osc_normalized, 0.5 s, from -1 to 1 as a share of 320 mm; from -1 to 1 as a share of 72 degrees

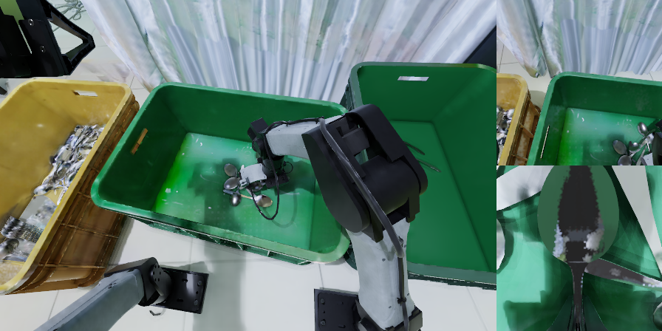R 330 -10 30, 0 0 -100, 92 40 0, 5. L 275 283 521, 84 3 -54, 3 -100 0, 98. Camera 56 -3 653, 46 11 -88, 12 -99 -6

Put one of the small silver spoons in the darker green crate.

[-0.040, -0.065, 0.196, -0.014, 0.022, -0.036, 1.00, 0.000, 0.000, 0.000, 0.000, 0.000, 0.000, -1.00]
